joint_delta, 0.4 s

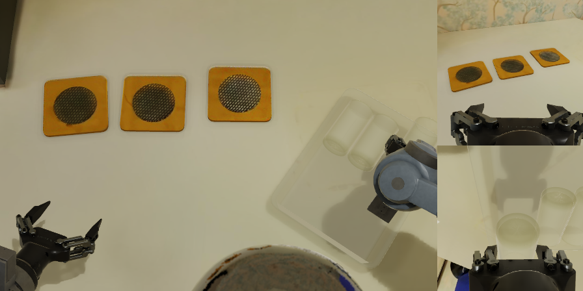R joints 5 27 -61 116 -60 -9 -75, 487 -334 108, 54 -34 -77, 54 84 0, 62. L joints 109 -81 -72 -137 -15 35 44, 302 315 157, 79 -24 -57, -27 -96 3, 103. Camera 21 34 1128, 40 3 -91, 6 -100 0

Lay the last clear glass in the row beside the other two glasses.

R453538471443461458546482
